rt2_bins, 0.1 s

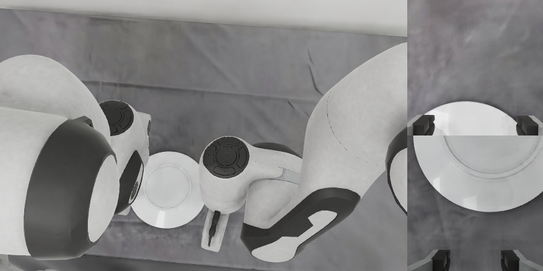R 294 -5 34, -2 -2 -100, 96 -28 -1, 47. L 370 185 36, 1 2 -100, 98 -18 0, 77. Camera 60 38 951, 40 0 -92, -1 -100 0

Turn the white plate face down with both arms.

0 128 128 128 128 128 127 97 128 128 128 128 128 128 0
